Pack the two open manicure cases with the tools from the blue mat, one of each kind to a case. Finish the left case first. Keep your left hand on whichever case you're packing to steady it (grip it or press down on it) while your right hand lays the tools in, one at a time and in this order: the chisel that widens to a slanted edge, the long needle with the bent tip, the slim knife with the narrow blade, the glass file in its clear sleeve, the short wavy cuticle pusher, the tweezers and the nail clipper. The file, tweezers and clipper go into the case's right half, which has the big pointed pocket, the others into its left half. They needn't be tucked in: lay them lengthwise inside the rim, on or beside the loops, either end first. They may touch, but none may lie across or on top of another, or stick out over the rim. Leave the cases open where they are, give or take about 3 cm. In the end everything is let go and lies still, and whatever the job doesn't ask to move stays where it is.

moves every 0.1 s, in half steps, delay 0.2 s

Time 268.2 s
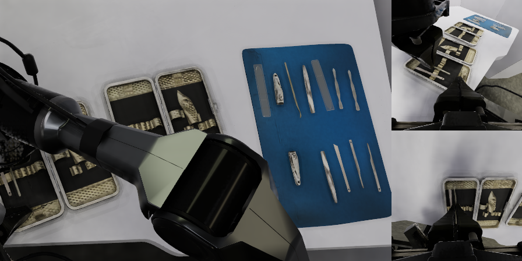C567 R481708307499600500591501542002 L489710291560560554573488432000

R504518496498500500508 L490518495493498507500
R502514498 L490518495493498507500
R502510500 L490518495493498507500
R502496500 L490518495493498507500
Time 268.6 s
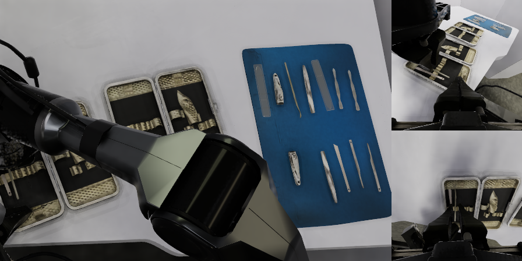C567 R481709306499600500591501542011 L489710291560560554573488432000

R502484502 L490518495493498507500
R508472501 L490518495493498507500
R514460501 L490518495493498507500
R540456505500500500506 L490518495493498507500
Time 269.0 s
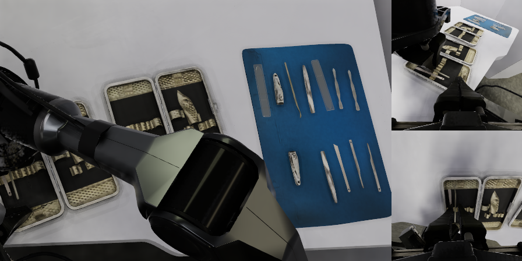C567 R481710306499600500591501542010 L489710291559560554573488432000

R568460508500502500506 L490518495493498507500
R584466509 L490518495493498507500
R587478513500504500500 L490518495493498507500
R583486515 L490518495493498507500
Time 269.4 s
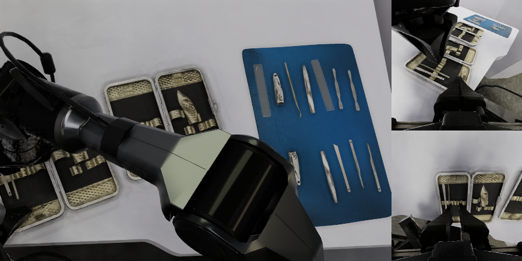C567 R488704306500600499591501541015 L489710291559560554573488432000

R583492515502504502500 L490518495493498507500
R585494515 L490518495493498507500
R585494515504504502500 L490518495493498507500
R585492515 L490518495493498507500
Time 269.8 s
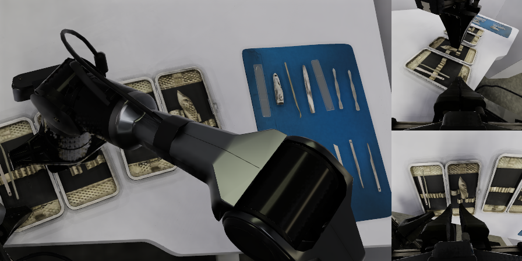C567 R503703307500600498592500538015 L489710291559560554573488432000

R585492515504504500500 L490518495493498507500
R587494515 L490518495493498507500
R587494515502502500500 L490518495493498507500
R589496515504502500500 L490518495493498507500
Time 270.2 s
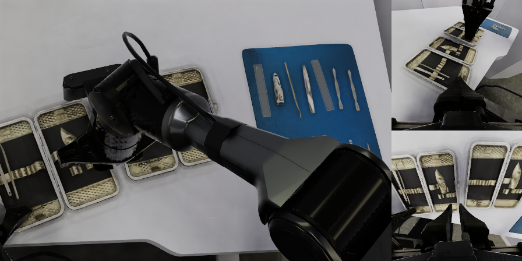C567 R517702308500600499594501535015 L489710291559560554573488432000

R589496515 L490518495493498507500
R587496515504502500500 L490518495493498507500
R589494515 L490518495493498507500
R591494516504500500500 L490518495493498507500
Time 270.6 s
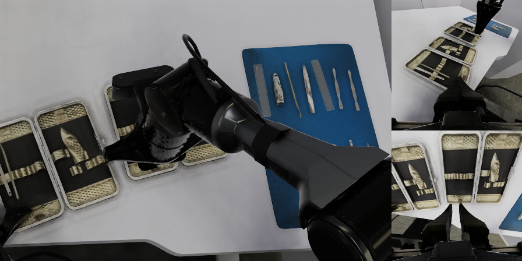C567 R531702310500600498595501532015 L489710291559560554573488432000

R591494514504500500500 L490518495493498507500
R591496514504500498500 L490518495493498507500
R589496513502502498500 L490518495493498507500
R589496513 L490518495493498507500
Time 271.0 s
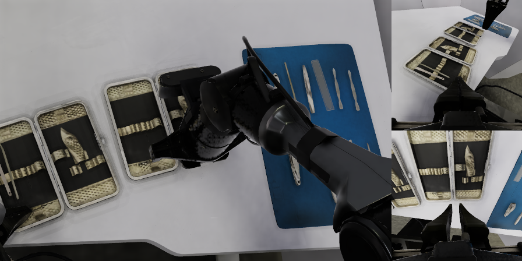C567 R546702312499600499595501530015 L489710291559560554573488432000

R591496514502500498500 L490518495493498507500
R591496512504500498500 L490518495493498507500
R591496512 L490518495493498507500
R591494512504500498500 L490518495493498507500
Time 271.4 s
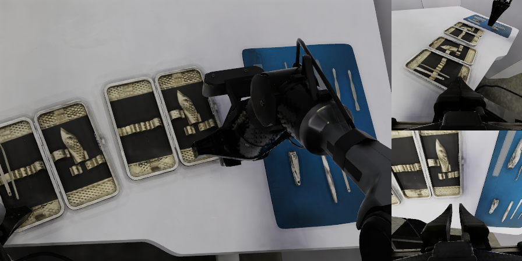C567 R560702313499600499596501527015 L489710291559560554573488432000

R593494512 L490518495493498507500
R592494510502502498500 L490518495493498507500
R591494512 L490518495493498507500
R591494516 L490518495493498507500
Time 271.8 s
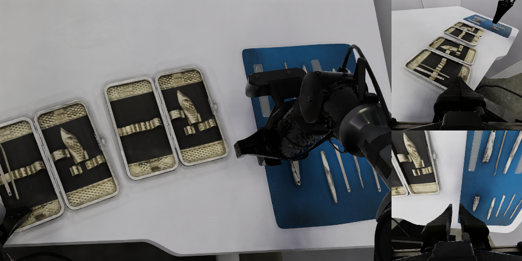C567 R575702314499600499597501525015 L489710291559560554573488432000

R591494516502500498500 L490518495493498507500
R591496514502502498500 L490518495493498507500
R591498512 L490518495493498507500
R589500512500502500500 L490518495493498507500
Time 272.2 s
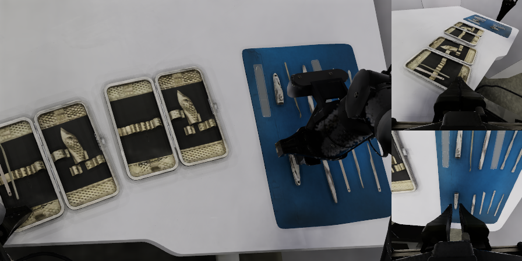C567 R589702316500600501597500524015 L489710291559560554573488432000

R561498509 L490518495493498507500
R551502508 L490518495493498507500
R548504506500502500500 L490518495493498507500
R550506504 L490518495493498507500
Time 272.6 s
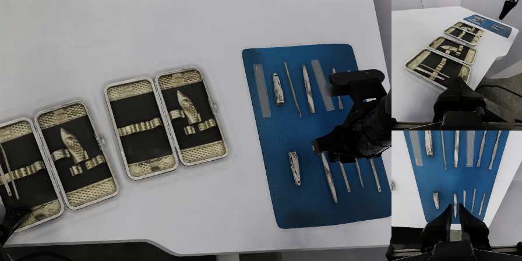C567 R602702318501600502598499522015 L489710291559560554573488432000

R546504506 L490518495493498507500
R540504505 L490518495493498507500
R532502507 L490518495493498507500
R526500506 L490518495493498507500
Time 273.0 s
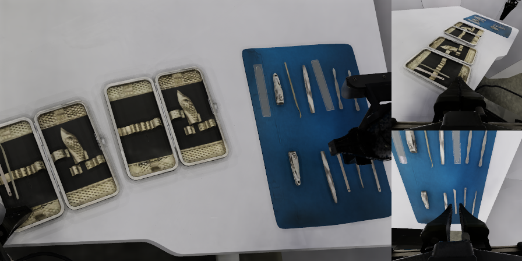C567 R609704318500600501598499521015 L489710291559560554573488432000

R518498505 L490518495493498507500
R516502505 L490518495493498507500
R516504503 L490518495493498507500
R518508503500502500500 L490518495493498507500
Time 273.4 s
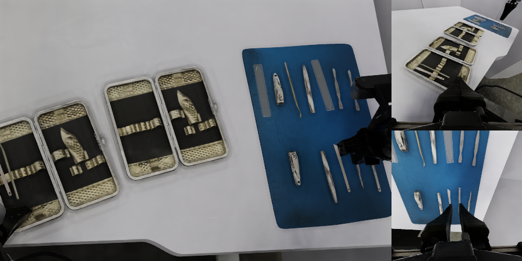C567 R612705318500600501598499521015 L489710291559560554573488432000

R518508505 L490518495493498507500
R515504507 L490518495493498507500
R511498507 L490518495493498507500
R509496507 L490518495493498507500
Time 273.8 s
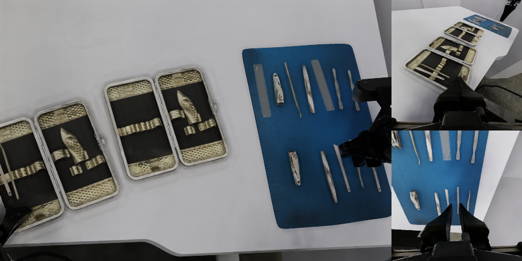C567 R614706318499600499598501520015 L489710291559560554573488432000

R507496507 L490518495493498507500
R507496507 L490518495493498507500
R508496505 L490518495493498507500
R508496505 L490518495495498508500
R504498502 L490518495493498507500
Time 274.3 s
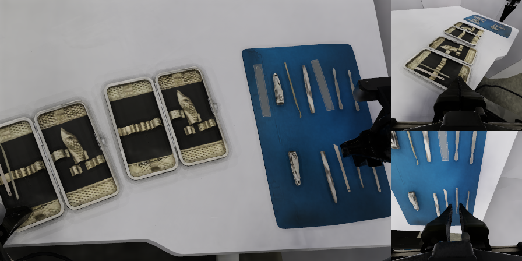C567 R614706318500600500598500520015 L489710291559560554573488432000

L490518495493498507500
L490518495493498507500
L490518495493498507500
L490518495493498507500
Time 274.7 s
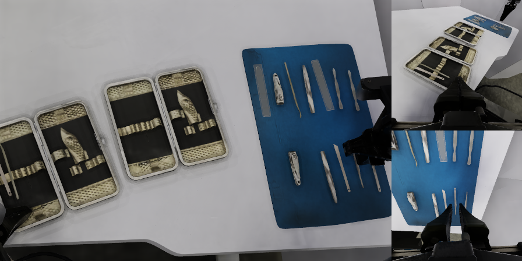C567 R615706319500600501598500520015 L489710291559560554573488432000

L490518495493498507500
R498516502 L490518495493498507500
R498532502 L490518495493498507500
R498540502 L490518495493498507500
R496542498 L490518495493498507500
R494530496 L488518495493498507500
R495516494 L490518495493498507500
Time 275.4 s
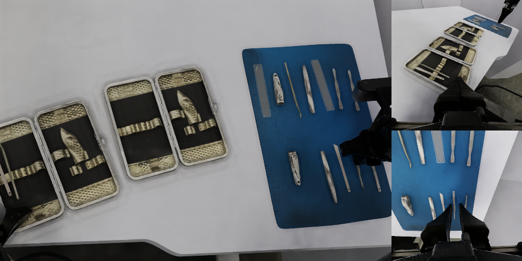C567 R616710320500600501598499520015 L489710291559560554573488432000

R493508493 L490518495493498507500
R495506494 L490518495493498507500
R493506493 L490518495493498507500
R493506493 L490518495493498507500
R495506494 L490518495493498507500
R495506494 L488518495493498507500
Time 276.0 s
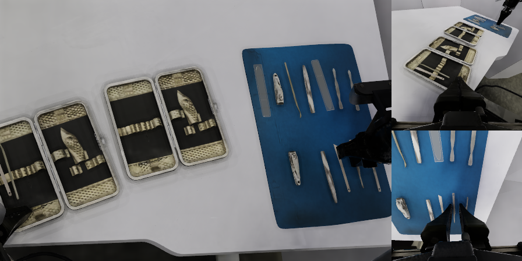C567 R616712320501600501598499520015 L489710291559560554573488432000

R494506496498500502484 L490518495493498507500
R494506496498500502484 L490518495493498507500
R500506498 L490518495493498507500
R504506498 L488518495493498507500
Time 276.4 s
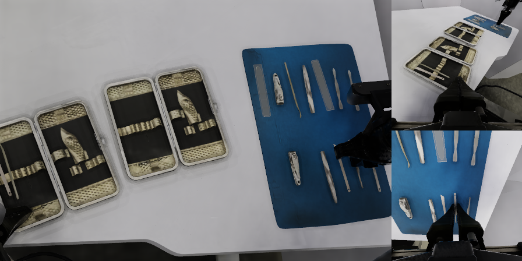C567 R614712320500600501598500520004 L489710291559560554573488432000

R504492496 L490518495495498508500
R502480496 L490518495493498507500
R496466496 L490518495493498507500
R488450495 L490518495493498507500
R462446495 L490518495493498507500
R436450495500496500497 L490518495493498507500
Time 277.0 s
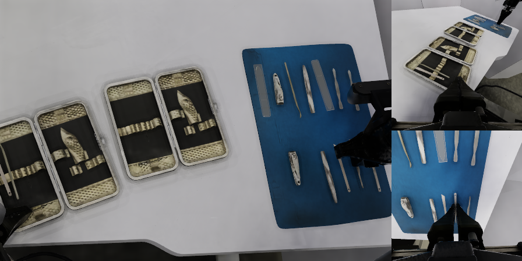C567 R614711319500600502598500520003 L489710291559560554573488432000

R422458493 L490518495493498507500
R416470491498494500497 L490518495493498507500
R414478491 L490518495493498507500
R414484493498496498497 L490518495493498507500
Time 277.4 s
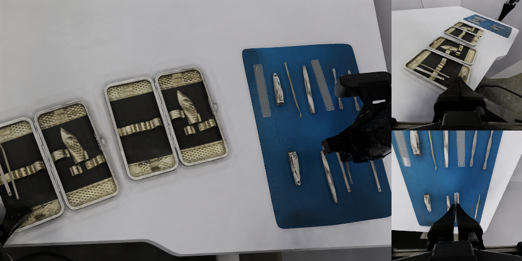C567 R604705319499600502598500522003 L489710291559560554573488432000

R414488493500496498497 L490518495495498508500
R414488493500496498497 L490518495493498507500
R416488495502496500497 L490518495493498507500
R416486497502496498497 L490518495493498507500
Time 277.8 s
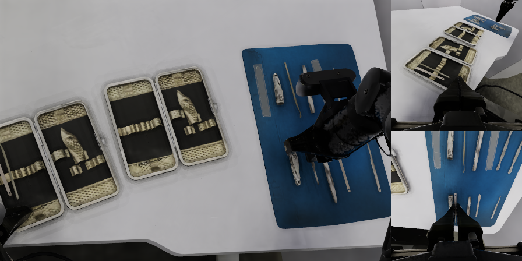C567 R589704317499600500597501524003 L489710291559560554573488432000

R416486499502496498497 L490518495493498507500
R414488499502496498497 L490518495493498507500
R414488497 L488518495493498507500
R414488497502496500497 L490518495493498507500
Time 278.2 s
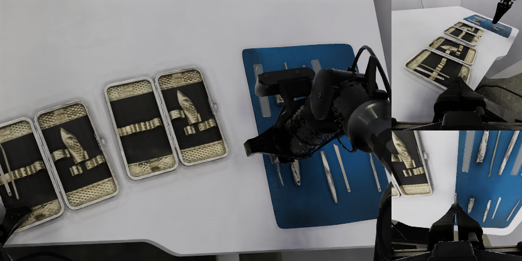C567 R575704316499600499596501527003 L489710291559560554573488432000

R414488497 L490518495493498507500
R414488497502496500497 L490518495493498507500
R412488499502496500497 L490518495493498507500
R412488501 L490518495493498507500
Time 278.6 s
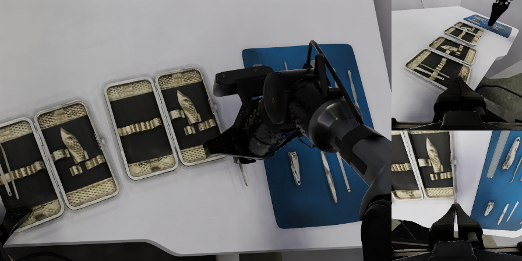C567 R561704314499600499596501529003 L489710291559560554573488432000

R411488503502496500497 L490518495493498507500
R412486501 L490518495493498507500
R412486499500496500497 L490518495493498507500
R412488499500496500497 L490518495493498507500
